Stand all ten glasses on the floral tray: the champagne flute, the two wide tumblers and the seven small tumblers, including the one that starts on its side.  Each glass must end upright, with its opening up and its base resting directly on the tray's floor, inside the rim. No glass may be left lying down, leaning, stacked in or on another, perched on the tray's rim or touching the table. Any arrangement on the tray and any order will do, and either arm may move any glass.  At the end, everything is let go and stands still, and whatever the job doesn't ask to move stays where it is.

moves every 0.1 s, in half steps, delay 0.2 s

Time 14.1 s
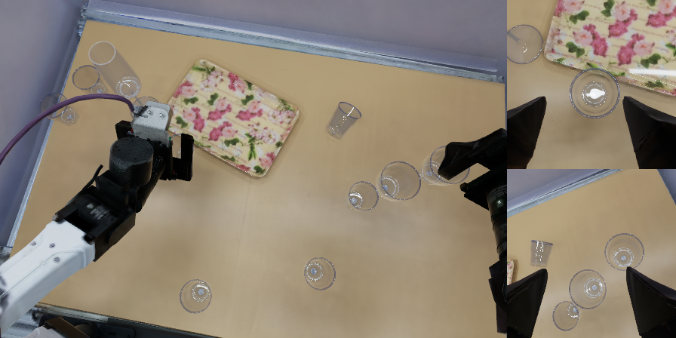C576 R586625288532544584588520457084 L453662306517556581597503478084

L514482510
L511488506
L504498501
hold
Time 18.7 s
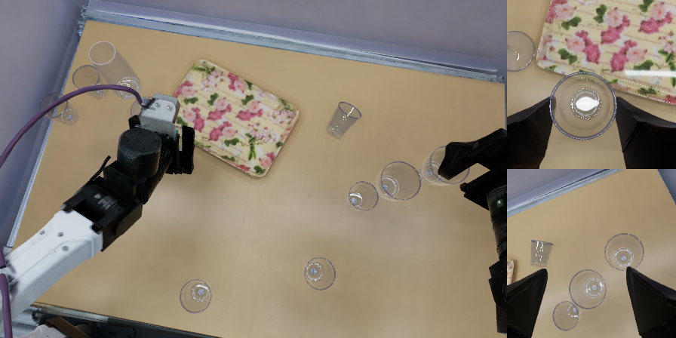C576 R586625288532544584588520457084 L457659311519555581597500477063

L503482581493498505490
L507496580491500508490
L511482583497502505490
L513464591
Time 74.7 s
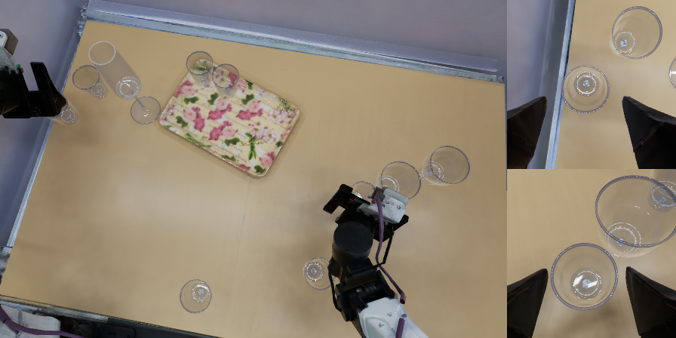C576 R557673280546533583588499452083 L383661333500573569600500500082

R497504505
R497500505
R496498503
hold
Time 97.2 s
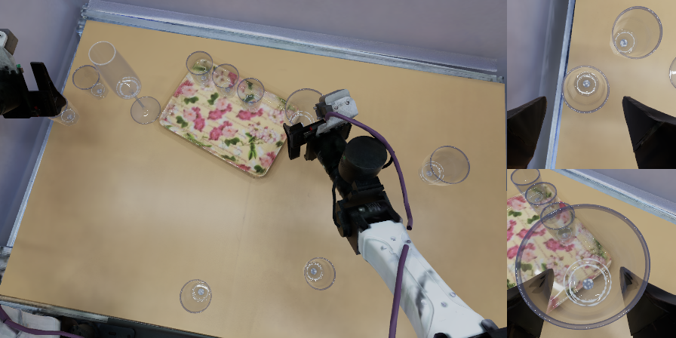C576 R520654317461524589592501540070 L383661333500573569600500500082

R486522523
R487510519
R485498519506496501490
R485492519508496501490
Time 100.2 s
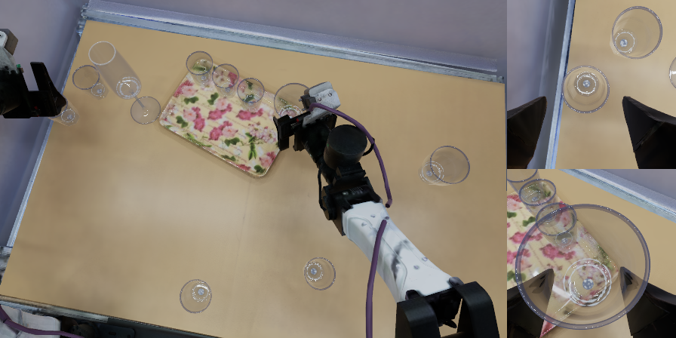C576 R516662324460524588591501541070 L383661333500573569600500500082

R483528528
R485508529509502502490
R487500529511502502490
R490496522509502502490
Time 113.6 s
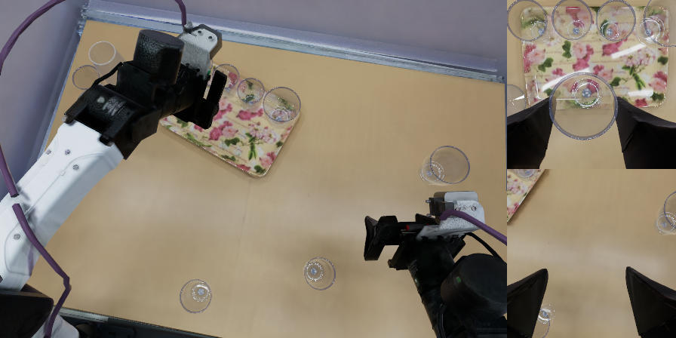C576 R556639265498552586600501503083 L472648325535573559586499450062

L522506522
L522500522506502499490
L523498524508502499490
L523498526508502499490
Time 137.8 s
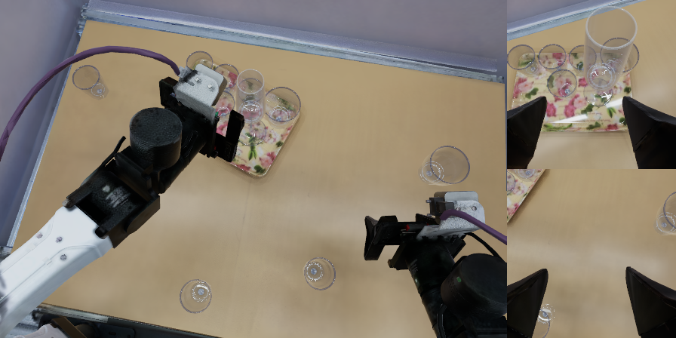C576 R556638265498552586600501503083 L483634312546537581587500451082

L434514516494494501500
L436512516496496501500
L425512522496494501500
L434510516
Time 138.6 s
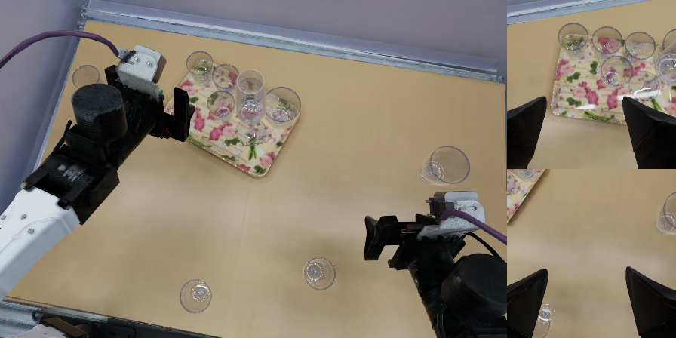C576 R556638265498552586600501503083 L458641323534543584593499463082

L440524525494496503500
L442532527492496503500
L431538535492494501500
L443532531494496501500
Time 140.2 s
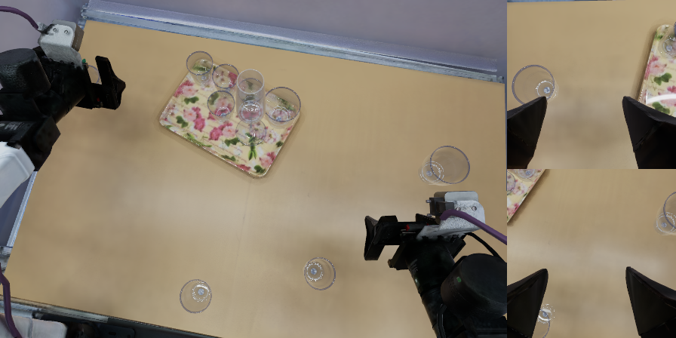C576 R556638265498552586600501503083 L417654341518551584598499480082

L449522523494496501500
L463518521494498501500
L468512524
L469510522496498501500
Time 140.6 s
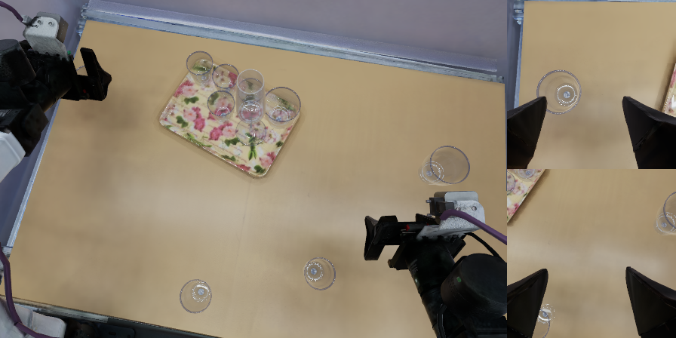C576 R556638265498552586600501503083 L408657346514552584599499484082

L472510515
L478510512
L482508511
L482508511496500501500
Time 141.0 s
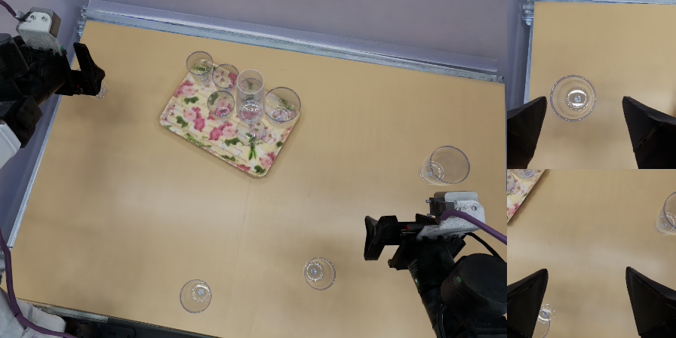C576 R556638265498552586600501503083 L403658349512553584599500486082

L482508511
L482508511
L485508507
L489506506
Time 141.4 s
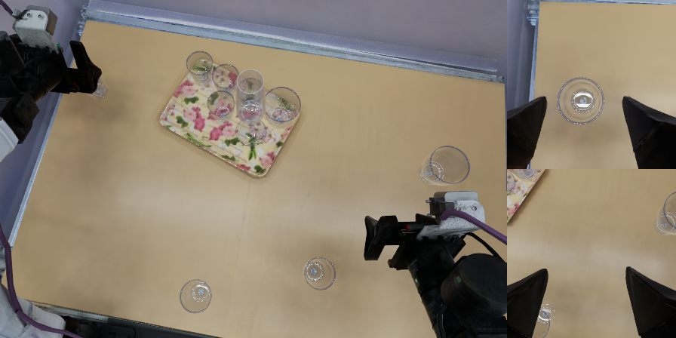C576 R556638265498552586600501503083 L401659351512553584599500486082

L494504503
L498502502
L498502502
L498502502
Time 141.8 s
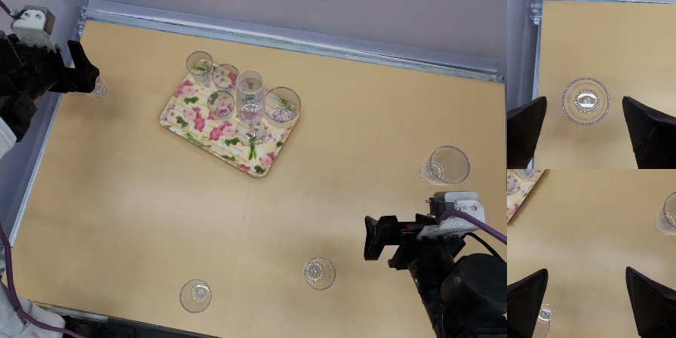C576 R556638265498552586600501503083 L400660351511554584599500486082

L498502502
L496504503
L498504500
hold
hold
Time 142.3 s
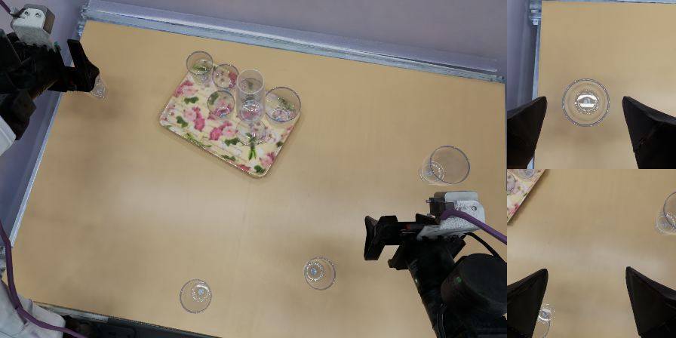C576 R556638265498552586600501503083 L399660352512554583599500486082

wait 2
L500514502
L498530502
L499544504
L499552504
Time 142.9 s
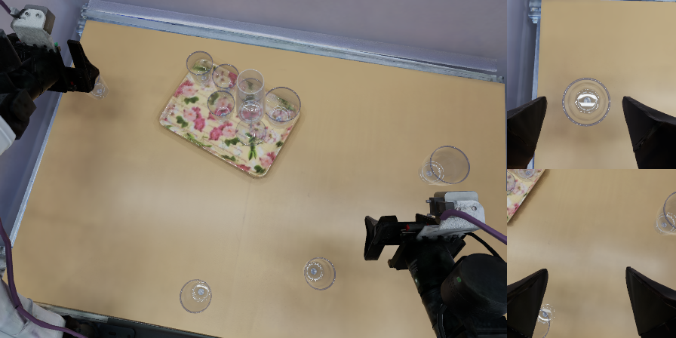C576 R556638265498552586600501503083 L399660352512555583599500486082

L500554500
L500546498
L500536500
L500528500
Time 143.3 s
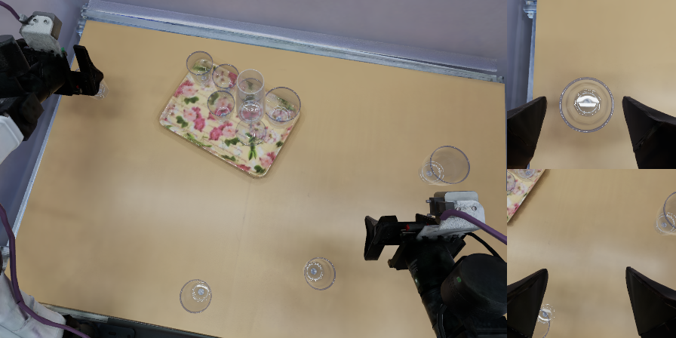C576 R556638265498552586600501503083 L399667352512556582599499486082

L500528500
L499532496
L499534496
L501532496
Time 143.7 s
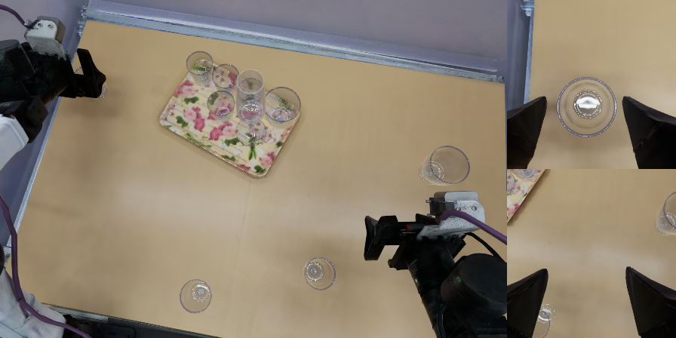C576 R556638265498552586600501503083 L399669353512555583599500486082

L501524496
L501518496
L501514494
L501514494
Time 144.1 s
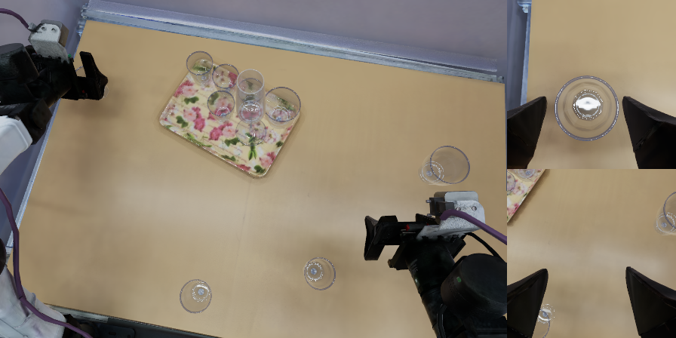C576 R556638265498552586600501503083 L399672353512555583599500486082

L501516494
L501512494
L500506498
hold
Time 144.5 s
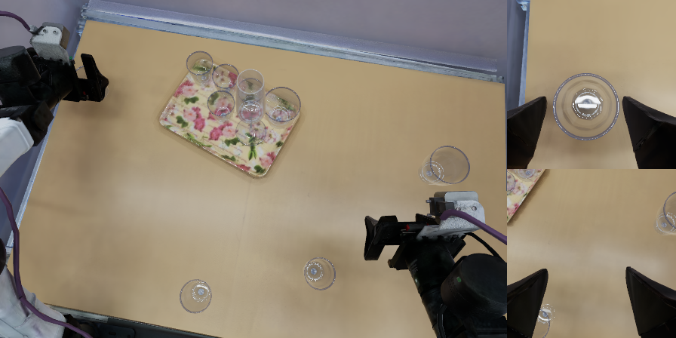C576 R556638265498552586600501503083 L399673352512555583599500486082

hold
hold
hold
hold
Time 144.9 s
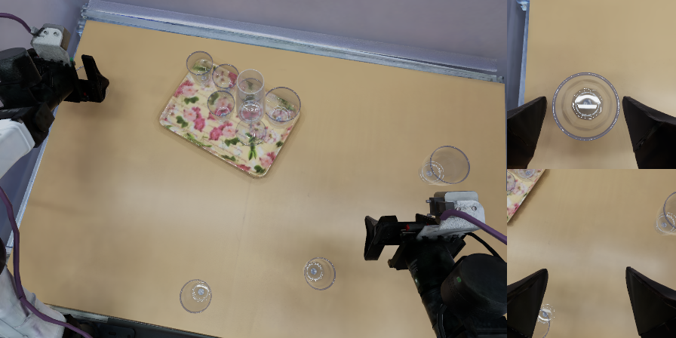C576 R556638265498552586600501503083 L399673352512554583599500486082

L500502498498498498462
L500502498498498498462
L500502498498498498473
L500502498498498500484
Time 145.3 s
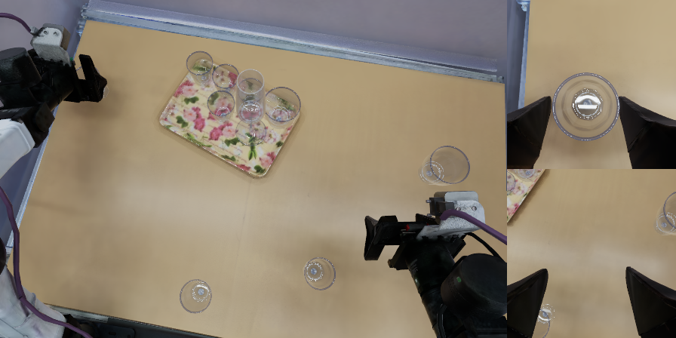C576 R556638265498552586600501503083 L399673353512554583599500486067

L500502498498498500484
L500502498498498500484
L500474498
L500448498
L499406496498500500490
L499364494
L534344484504506501490
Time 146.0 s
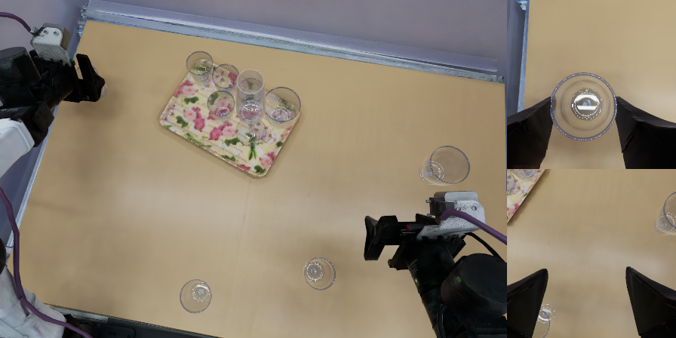C576 R556638265498552586600501503083 L399673352512556582599499486062

L534354488510506500490
L564360474513510502490
L585390474510512500490
L600410469508512501490
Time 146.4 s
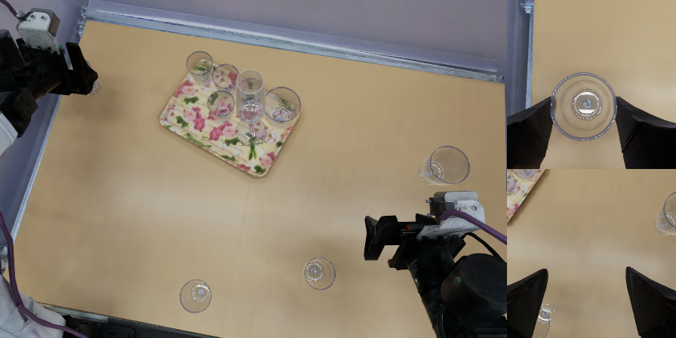C576 R556638265498552586600501503083 L401661350513558580599498485062

L604418469510512500490
L569430475510506500490
L562440472508504501490
L564444472508502501490
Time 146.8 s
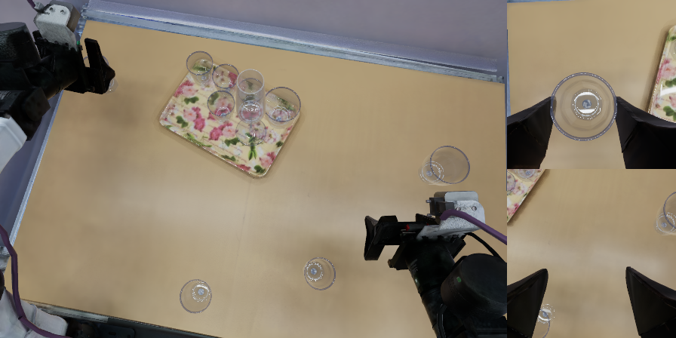C576 R556638265498552586600501503083 L416654347520558579597499477062

L577446468508504501490
L566446472508504499490
L570440473510506498490
L568440473510504498490
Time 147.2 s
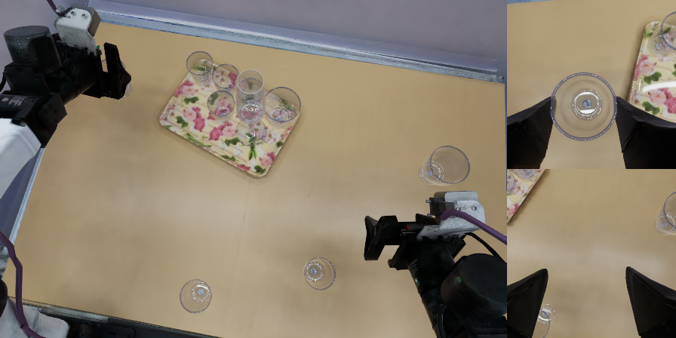C576 R556638265498552586600501503083 L425653343522559578596499473062

L578442470510504498490
L560446473510502498490
L570446473510504498490
L566448474510504498490
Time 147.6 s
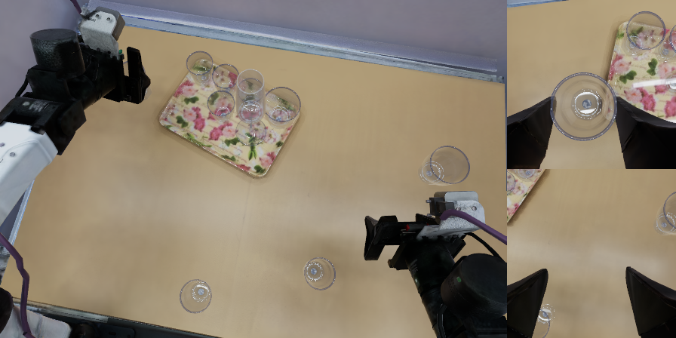C576 R556638265498552586600501503083 L437651340526558577595499469062

L569448475510502498490
L561448479510502498490
L548458493510502498490
L528466507512498498490
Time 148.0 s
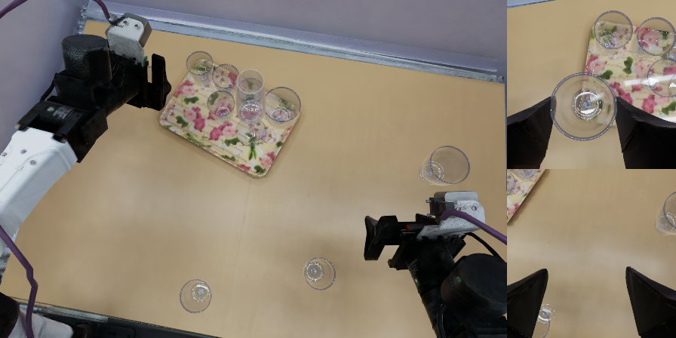C576 R556638265498552586600501503083 L448651337529559576594499465062

L516472519512496498490
L516478523511496496490
L519482527511498496490
L521482529511498496490
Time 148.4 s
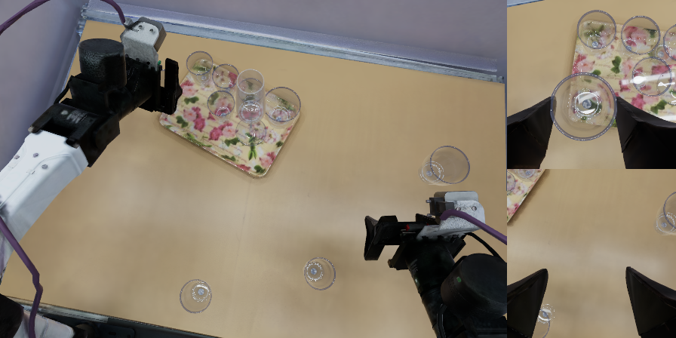C576 R556638265498552586600501503083 L452651336530559575593500464062

L523478528511500496490
L523472528513500496490
L524466530515500495490
L523464528515500495490
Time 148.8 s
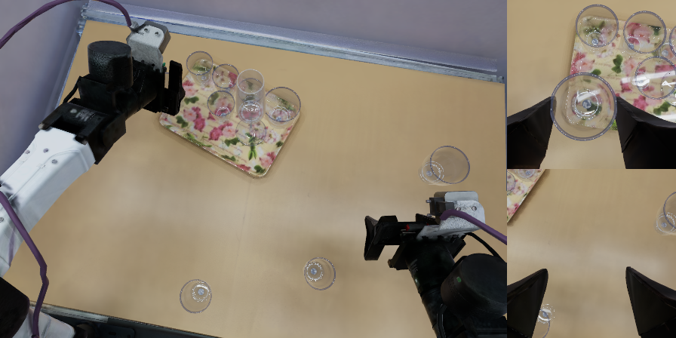C576 R556638265498552586600501503083 L453656337529561574593499464062

L521460527515500495490
L518458523515500495490
L516456521515498495490
L516456521515498495490
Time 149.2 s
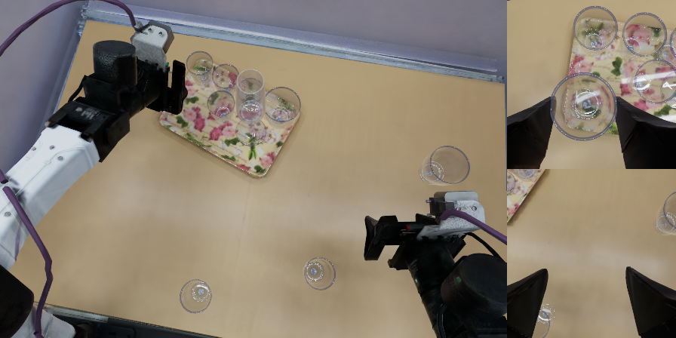C576 R556638265498552586600501503083 L454657338529561574593499464062

L516456521515498495490
L513460518513500496490
L508472513510500498490
L501486506
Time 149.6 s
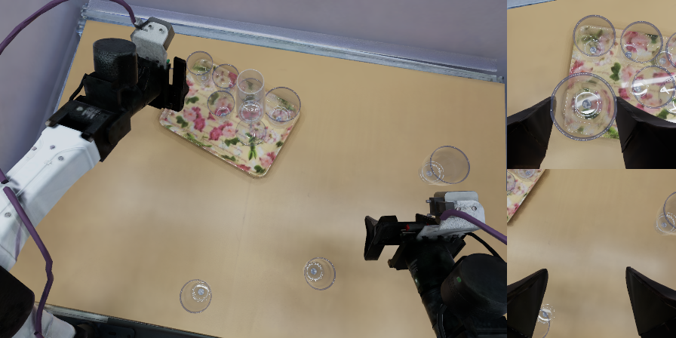C576 R556638265498552586600501503083 L455654339530558576593499464062

L498496500
hold
hold
hold
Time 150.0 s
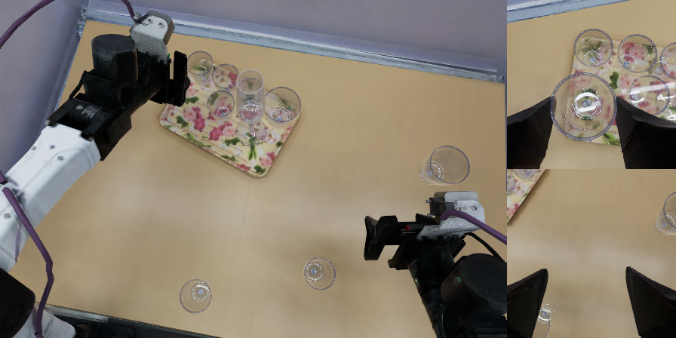C576 R556638265498552586600501503083 L456652341530555578593500464062

L505526507
L509552517
L509562519
L507580515
L503580508
L501572504
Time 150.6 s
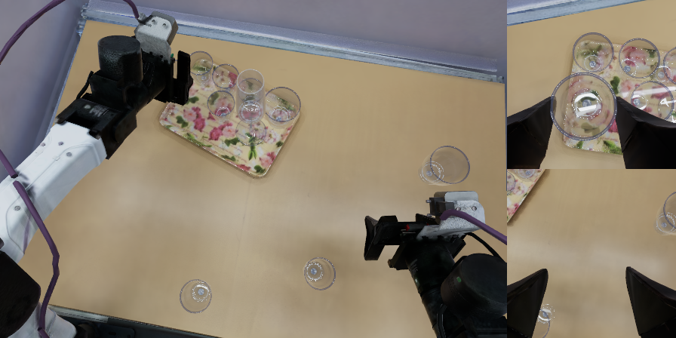C576 R556638265498552586600501503083 L457655343530554579593500464062

L500568500
L500558498
L497554494
L497552492
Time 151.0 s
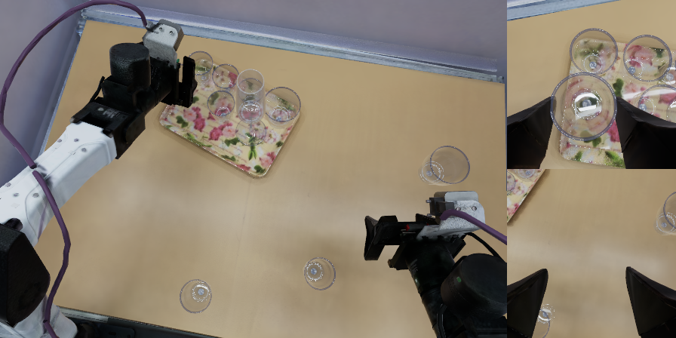C576 R556638265498552586600501503083 L458661345530553579593500464062

L496552491
L496556489494500501490
L496558489492500501490
L496558487492500501490
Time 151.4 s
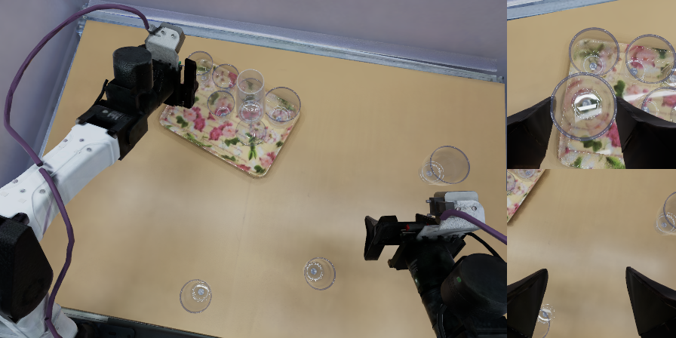C576 R556638265498552586600501503083 L458664346531552580593500464062

L496552489492500501490
L496546487492500501490
L496540487492500501490
L496538487492500501490
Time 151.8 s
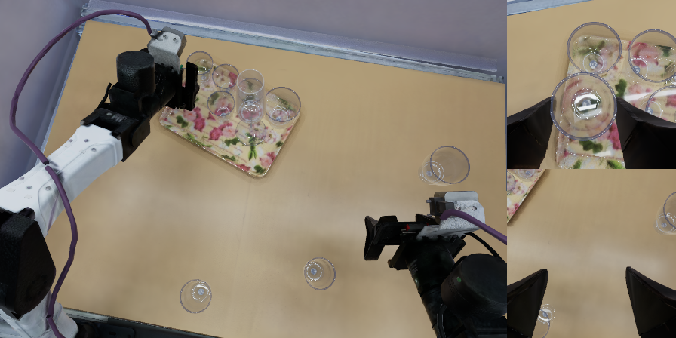C576 R556638265498552586600501503083 L458667346531552580593500464062

L495538485492500501490
L496536487492500501490
L496524491
L497510496
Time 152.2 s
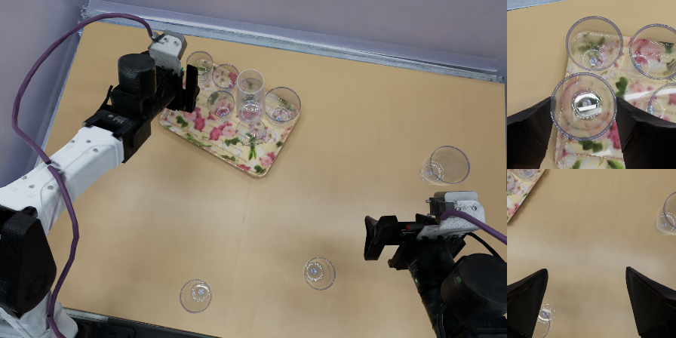C576 R556638265498552586600501503083 L458669345530553579593500464062

hold
hold
L498500500500500500520
L498500500500500500520
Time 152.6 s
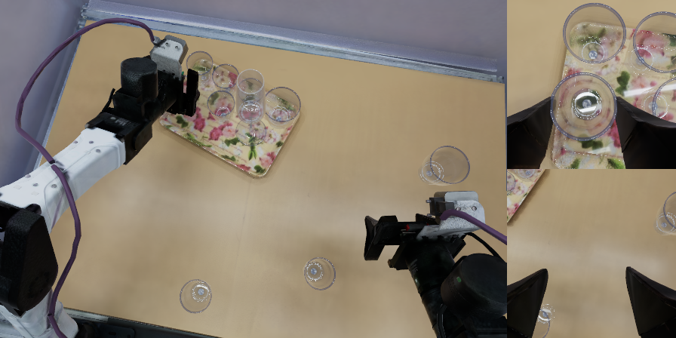C576 R556638265498552586600501503083 L457672344530555578593500464062

L498500500500500500518
hold
hold
hold
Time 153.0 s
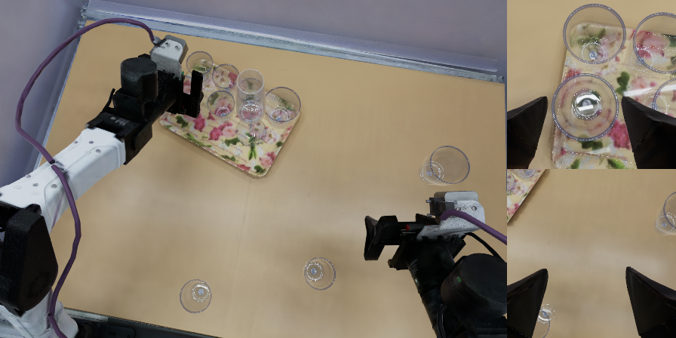C576 R556638265498552586600501503083 L457672345530554578593500464080

hold
L499478496
L499458492
L497432474498504502500
L496406456498506502500
L500400433500510502500
L505410416502514502500
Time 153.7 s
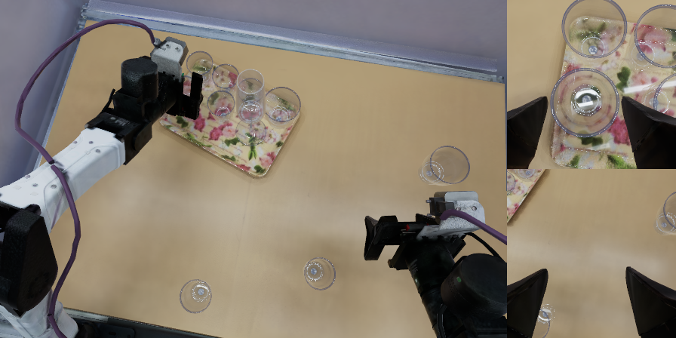C576 R556638265498552586600501503083 L457672343529557577593500464080

L512442396498518502500
L515474414497518505500
L515486414495518505500
L515484414497518505500
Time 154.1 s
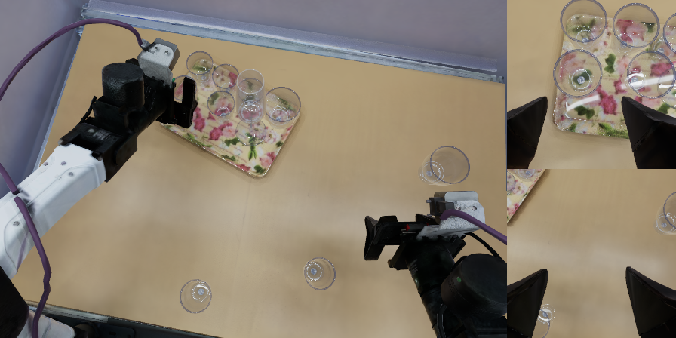C576 R556638265498552586600501503083 L456661332532556576592500461080

L512480400497520505500
L515468418501518504500
L516466420503518504500
L514474418501518504500
